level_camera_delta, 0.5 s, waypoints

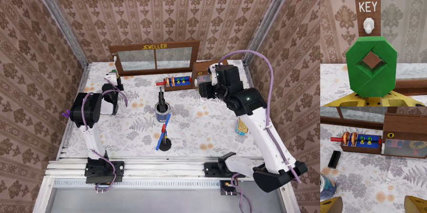R 187 606 454, -16 65 75, 98 0 21, 55. L -303 813 694, -3 5 100, 100 1 3, 9. Camera 947, -3 86 50, 100 4 0

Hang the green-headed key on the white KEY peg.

R499501501499500501501 L498500503501500499491
